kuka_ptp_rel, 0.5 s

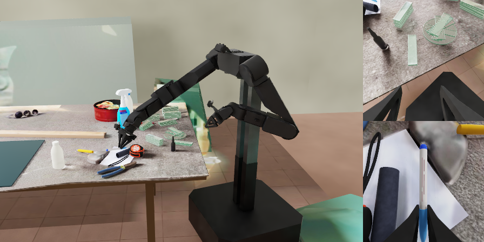R joints -59 1 66 -22 -55 7 30, 679 -33 31, 55 30 -78, 48 -88 -1, 11. L joints -27 -19 -27 138 5 -9 -57, 188 58 133, 56 -50 -66, -67 -75 0, 53. Camera 927 1698 809, -31 -89 -34, -94 33 0

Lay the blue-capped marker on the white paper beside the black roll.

R: PTP_REL {A1 -0.09, A2 -0.07, A3 0.15, A4 0.30, A5 -0.12, A6 0.19, A7 -0.16}
R: GRIP(7.2)
L: GRIP(54.1)
